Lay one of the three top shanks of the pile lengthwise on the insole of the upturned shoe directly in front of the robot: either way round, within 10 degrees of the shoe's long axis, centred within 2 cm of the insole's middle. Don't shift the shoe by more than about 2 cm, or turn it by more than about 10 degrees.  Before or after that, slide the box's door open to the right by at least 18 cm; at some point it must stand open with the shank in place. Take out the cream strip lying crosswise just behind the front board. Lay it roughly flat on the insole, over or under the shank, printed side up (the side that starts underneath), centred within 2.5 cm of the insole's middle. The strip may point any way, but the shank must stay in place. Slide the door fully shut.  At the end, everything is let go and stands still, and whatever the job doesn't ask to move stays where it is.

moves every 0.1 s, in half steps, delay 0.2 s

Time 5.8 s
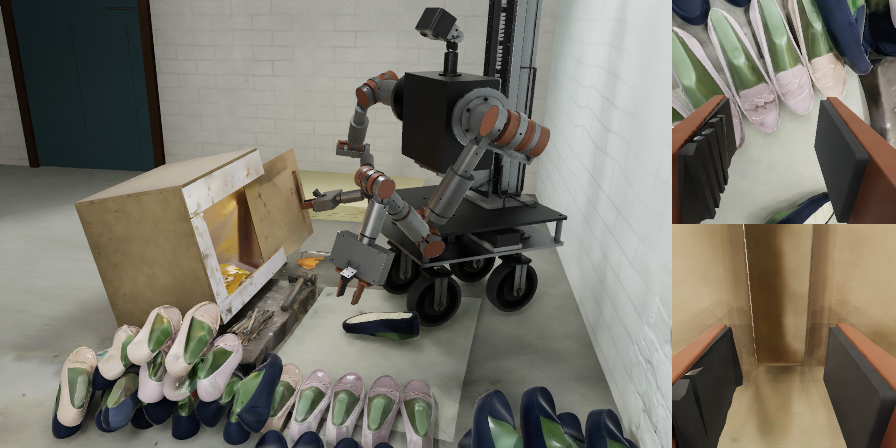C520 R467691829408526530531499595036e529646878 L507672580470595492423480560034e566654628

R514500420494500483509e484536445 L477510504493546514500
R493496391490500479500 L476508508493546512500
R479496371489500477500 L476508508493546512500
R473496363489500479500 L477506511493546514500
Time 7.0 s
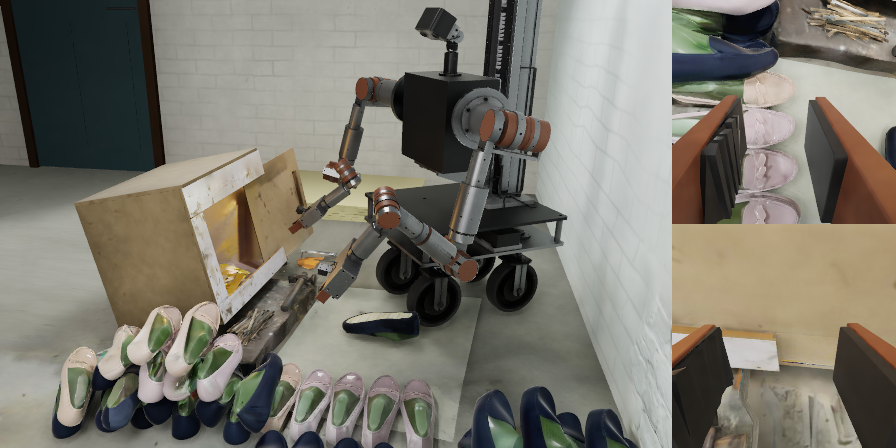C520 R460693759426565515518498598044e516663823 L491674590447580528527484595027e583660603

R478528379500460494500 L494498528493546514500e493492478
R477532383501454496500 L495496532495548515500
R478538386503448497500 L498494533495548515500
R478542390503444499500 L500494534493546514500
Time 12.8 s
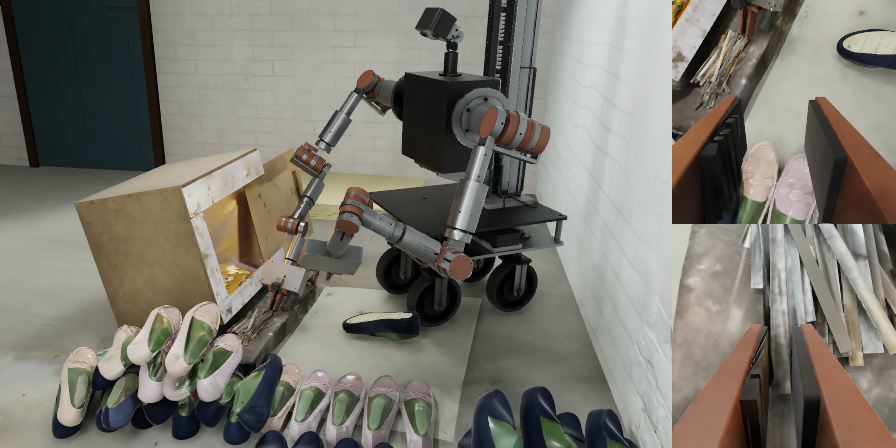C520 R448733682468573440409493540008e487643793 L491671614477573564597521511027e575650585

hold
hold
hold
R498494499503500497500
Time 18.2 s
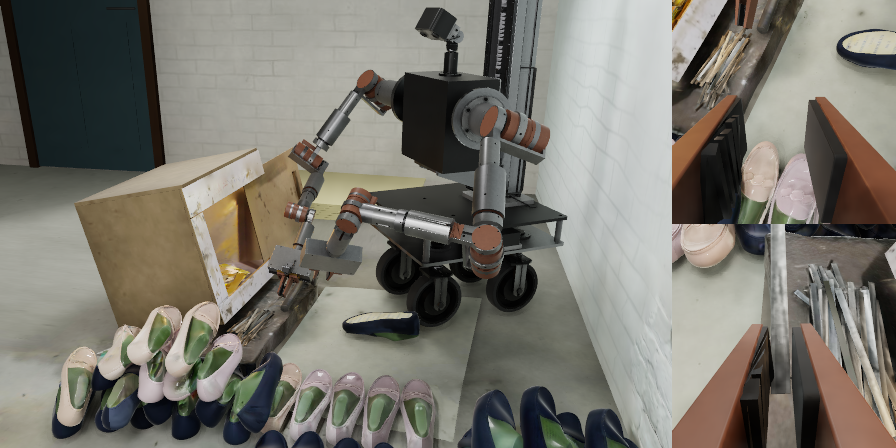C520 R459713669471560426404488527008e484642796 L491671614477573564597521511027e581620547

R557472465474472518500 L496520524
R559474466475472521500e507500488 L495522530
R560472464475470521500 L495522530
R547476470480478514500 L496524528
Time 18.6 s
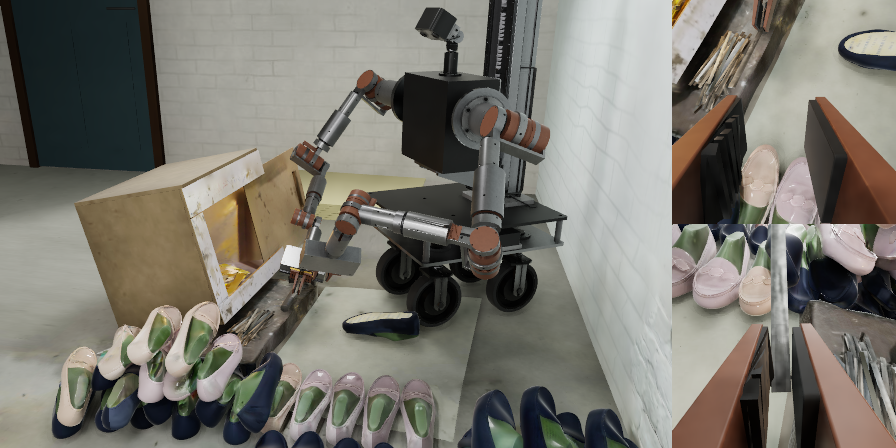C520 R471706661482540410403476509008e485643797 L490673617477573564597521511027e580622548

R530486481488486510500 L495524530
R514492490494492504500 L495522530
L495522530
L498514516
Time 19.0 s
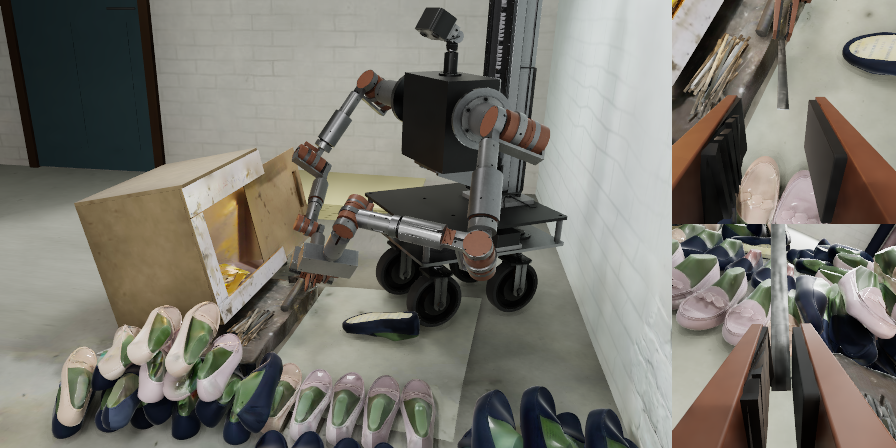C520 R480702656493526404406467498008e486643793 L488678623477573564597521511027e578625551

L501504504
hold
hold
hold
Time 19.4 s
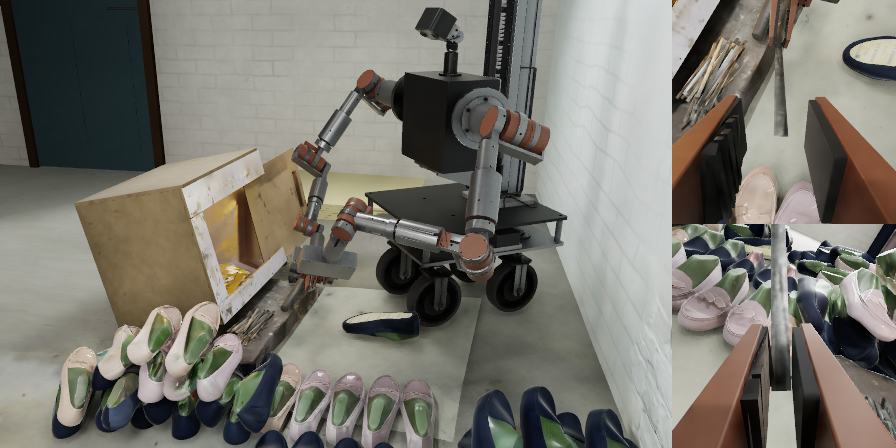C520 R480701656493526404406467498008e486642793 L488680627477573565597521510027e577628554

L498516512489496500500
L494532523481494499500
L494530528487498500500
L495524526
L497514514
L499502504
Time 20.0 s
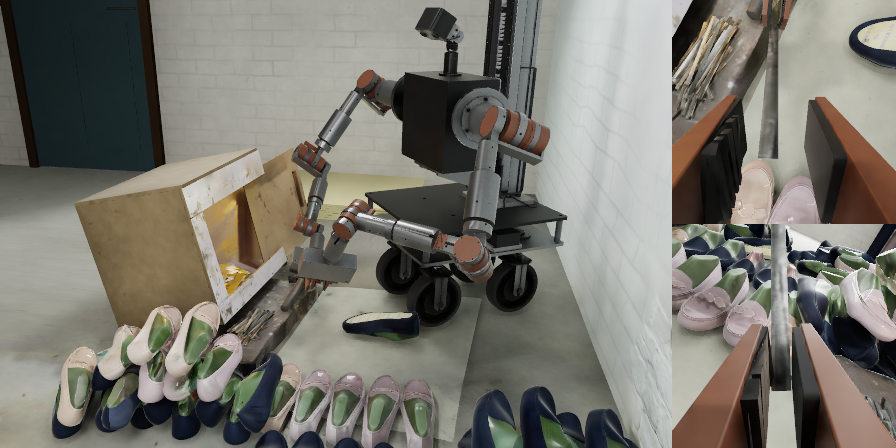C520 R480701656493526404406467498008e486642793 L488687631476579557597521511027e575630556

L500500500500500500479
L501500498500500500479
hold
hold
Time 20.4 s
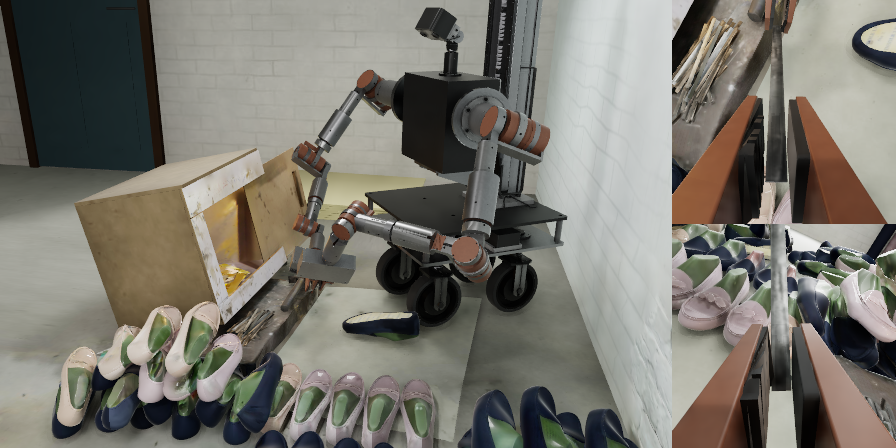C520 R481701656493526404406467497008e486642793 L487687632476579557597521512009e574631557

hold
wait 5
R500500500500500500522
R500500500500500500522
R500502500500500500507
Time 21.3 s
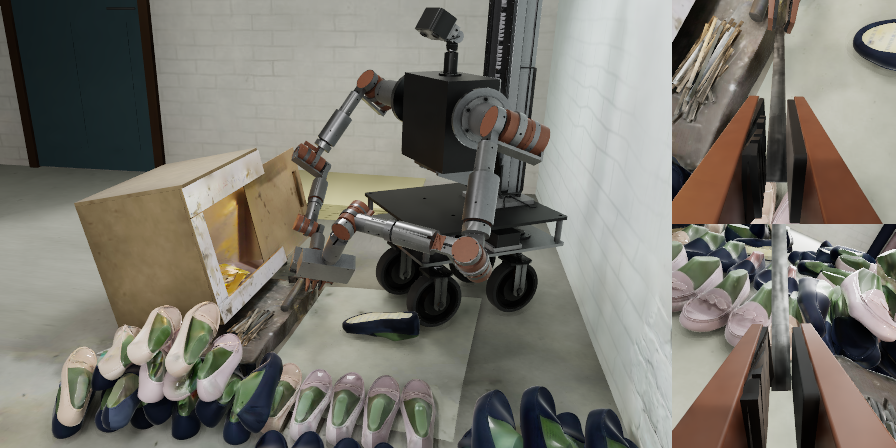C520 R481701655493526404406467498015e486642793 L487687632476579557597522512009e574631557

hold
hold
hold
R502488513498494516500 L503492491
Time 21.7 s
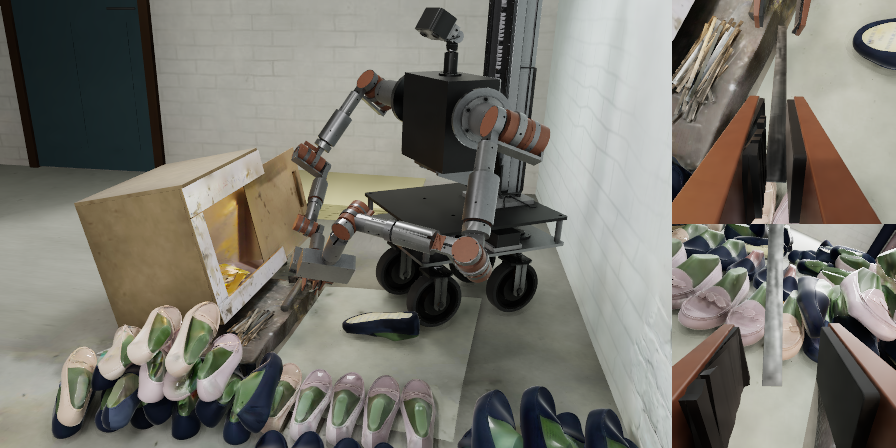C520 R480702656493526404406467497030e485642793 L487687632476579557597522512008e575631557

R504476529499486532500 L507486481
R507476528496472547500 L491480484499490497500
R510474519491458560500 L477474494499480496500
R507476515492454563500 L451478525499466491500
R508474513491452565500 L428484552498454487500
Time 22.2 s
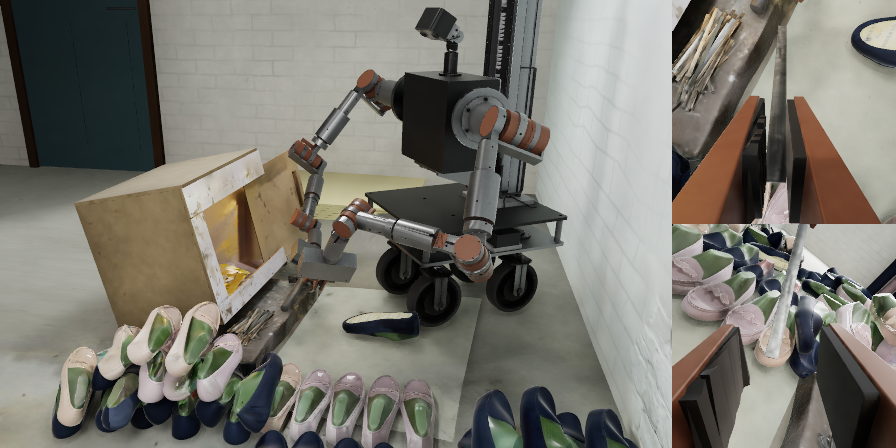C520 R482697660503522403421441485030e481639798 L487685629475580555597519517008e574630557

R503484520495452566500 L418484566498454489500
R499490527498452565500 L422484569498454487500
R487502536504450565500 L423484566498452487500
R480510544510450565500 L422484569500452487500
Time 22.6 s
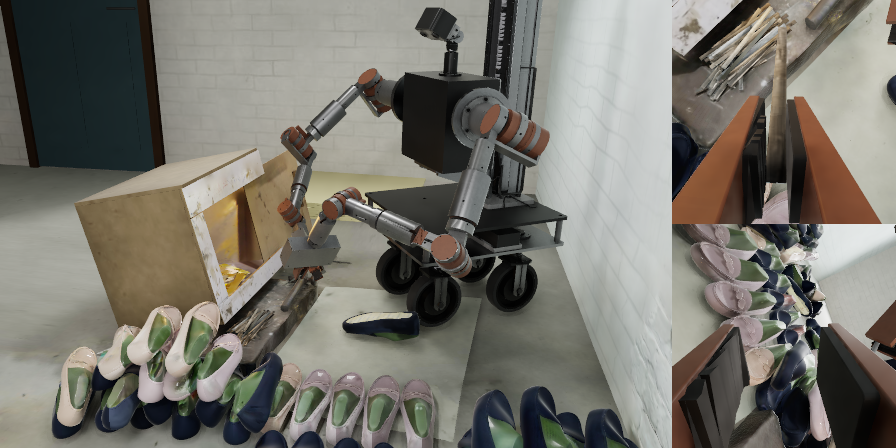C520 R485693664528525407468411467030e471628794 L471681638465583543586511549008e562633569

R473518552515452565500 L420484569500454487500
R467528560519452564500 L421484565498454487500
R456530563522452563515 L424486568498456489500
R449522558522456561515 L428490563498458489500
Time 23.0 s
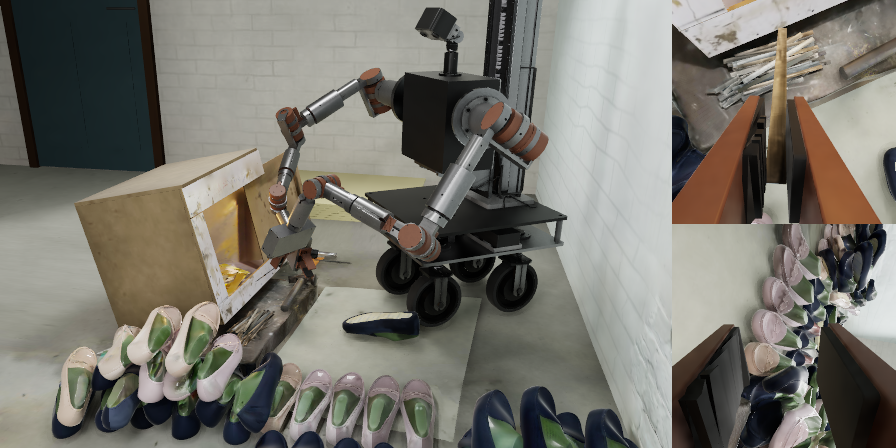C520 R480697675541551424528414458030e462610789 L454679651461588528563503578008e546633591

R432516558528460559500 L438504552499468491500
R416514561535464557500 L445516540500478494500
R407506556535468555500 L454526532501488496500
R404506559535468555500 L463534525501494498500
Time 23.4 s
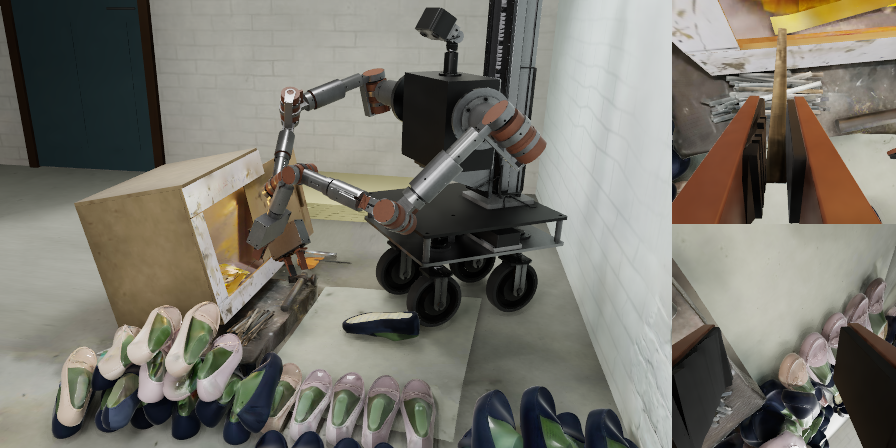C520 R468703689532581451575447461045e460591780 L439679663463591516539500592008e533625613

R405502551533472550500 L466540517
R405502551532474546500 L467546514e476454542
R410498544526484535500e513498481 L477532511e479456533
R413496541520490526500e503510497 L485524505
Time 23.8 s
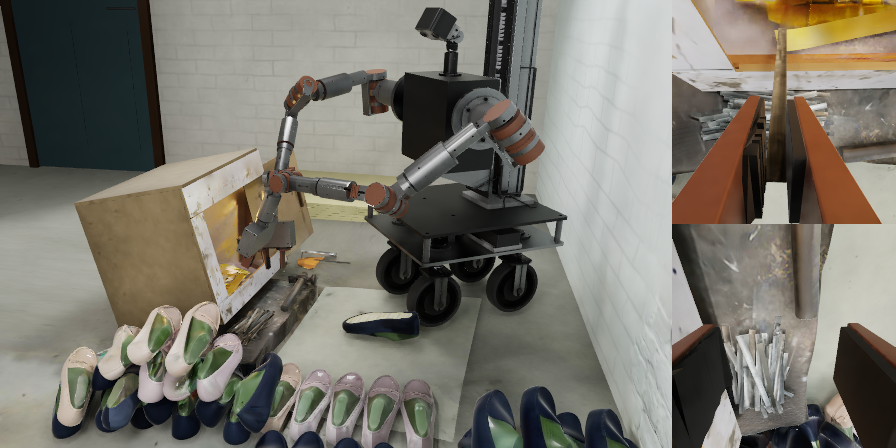C520 R448704702504598479595490472045e465578768 L431688667463592514533499594008e529617624

R419500535515492518500 L493512502
R429504536512492513500
R434506536508494507500
R440510536508496503500
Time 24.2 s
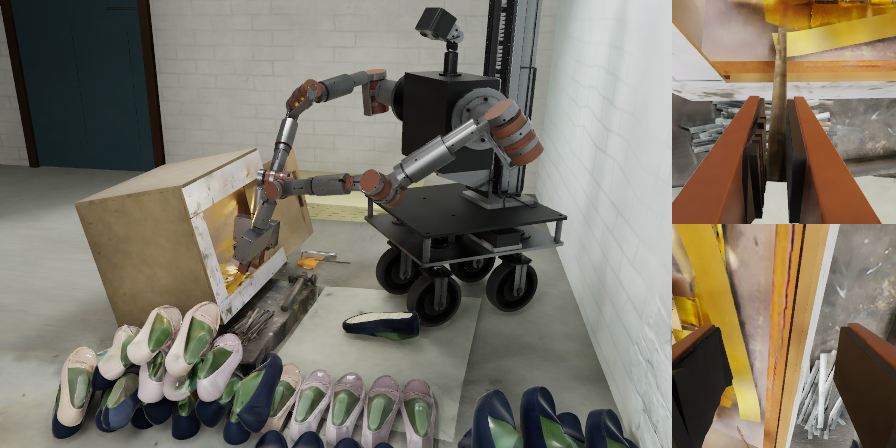C520 R429704710486599493597512480045e467580766 L428693668463592513534500594008e526611630

R456510527506498500500
R470508519 Le495490496
R487504508e494514511 Le495490496
R497502503
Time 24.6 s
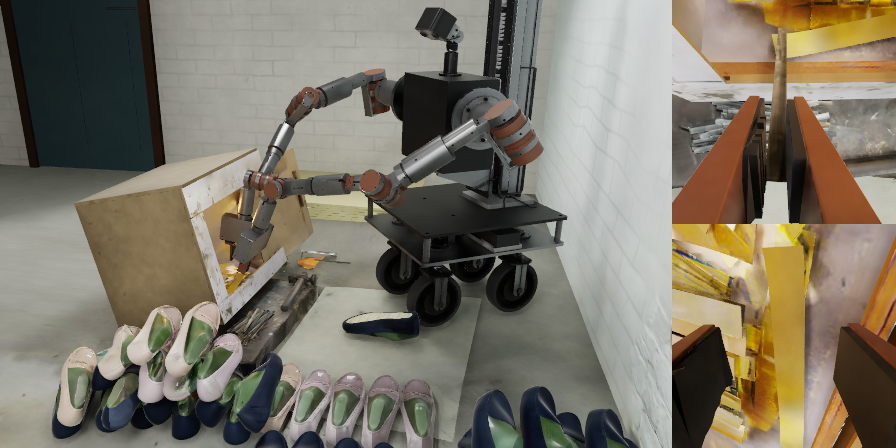C520 R417705717484599499598516485045e466586768 L428692668463592514534499594008e526611630

hold
hold
hold
hold
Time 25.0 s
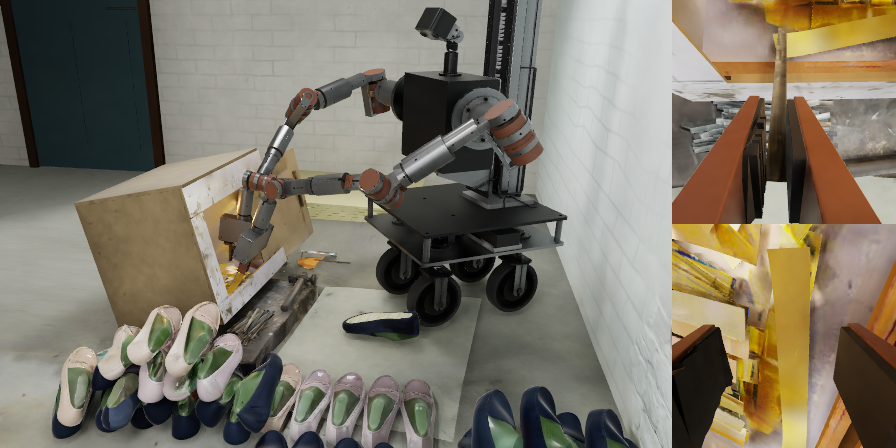C520 R417706718484599499598516485045e466587769 L428692668463592513534500594008e526611629

hold
hold
R498508506502496501500 L498500499495508502500
R498516510 L497502497490514503500
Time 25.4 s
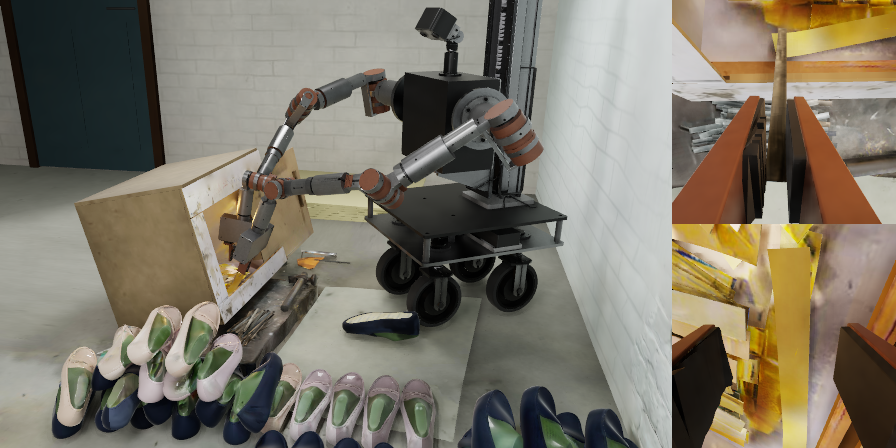C520 R417706718484599499598516485045e466588769 L428692668463592514534499594008e525610629

R498518512502498501500 L496504494485524505500
R496516511501496503500 L496506494482532508500
R496518511 L496508492480532508500
R497518514504498501500 L495506492480532508500
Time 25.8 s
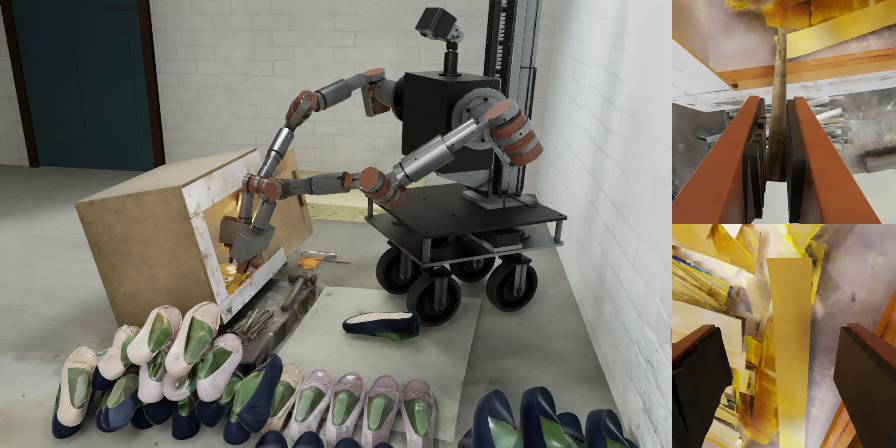C520 R416709719483599499598516487045e466590769 L427692667462592511547509588008e525610629

R497518514 L495506492480534508500
R496518511502496501500 L495508492480534508500
R496518511 L496508492480530508500
R498518512502498501500 L496508492483528506500e510520502
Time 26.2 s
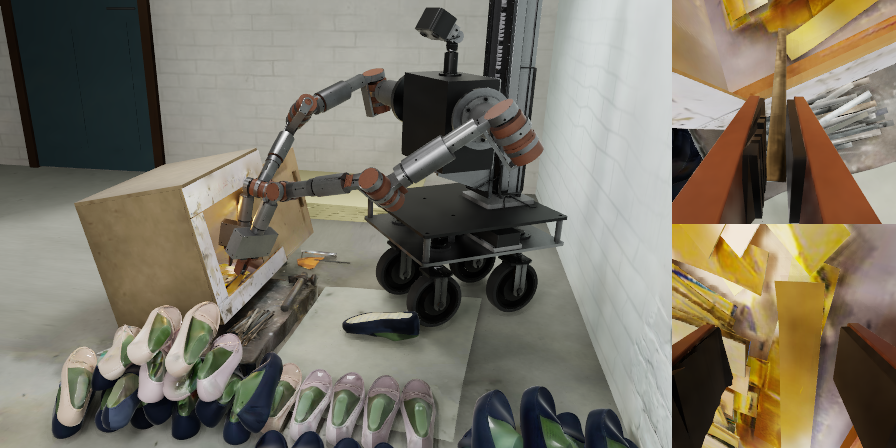C520 R415712722482598500598518489045e466592770 L425693666458590508567525570008e525611629

R499510508 L499512497490518503500e509518510
L501516503497506501500
L500514500
Re497506509 L501512498
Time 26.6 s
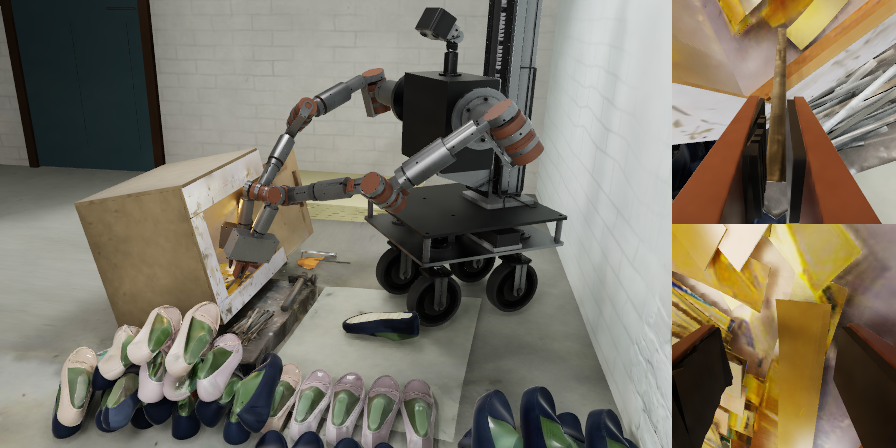C520 R415715724482598501598518491045e466595770 L425695664455589505576535555008e527613629

Re497506509 L501506498
hold
hold
hold
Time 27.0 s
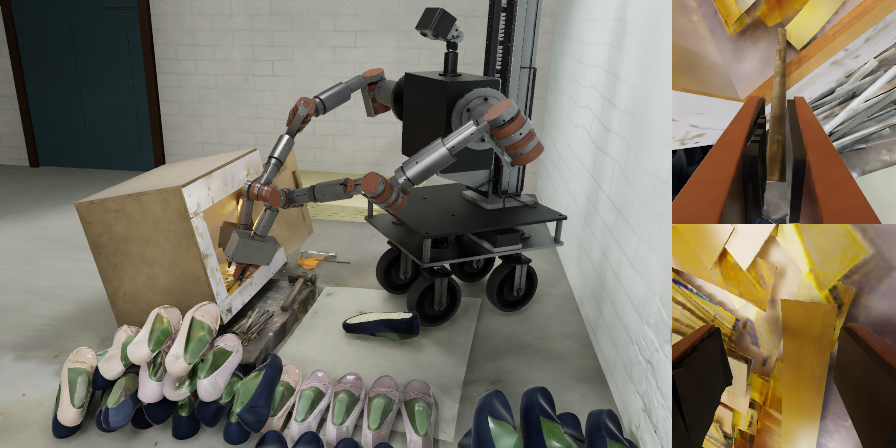C520 R414715724482598501598518491045e466595771 L425697664455589505576535555008e527613630

hold
hold
hold
hold
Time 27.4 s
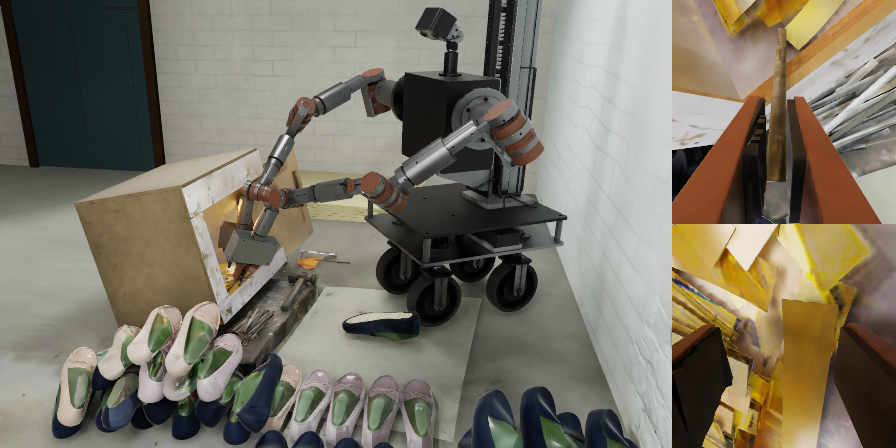C520 R414715724481598501598519492045e466595771 L425697664455589505576535555008e527613630

hold
L506500500
L510502502
L508506501
